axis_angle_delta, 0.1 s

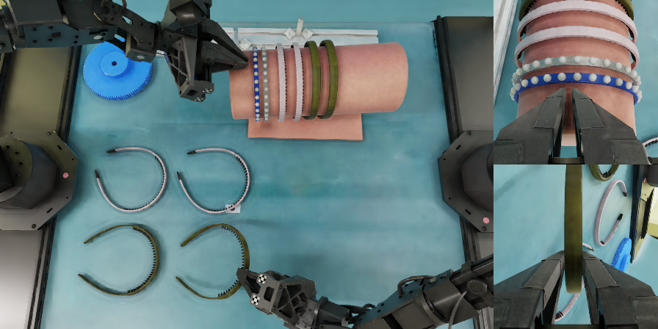R -182 17 81, 30 82 -50, 14 48 87, 11. L 152 25 211, 5 -84 -54, -100 -6 -1, 0. Camera -149 2 690, 26 3 -96, 1 -100 -2

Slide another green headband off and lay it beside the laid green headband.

right position: -0.5 1.2 -0.9; rotation: 0.84 0.48 0.26 1.7; gripper: 0.0
left position: -0.1 0.3 -1.2; rotation: 0.92 0.31 -0.24 1.6
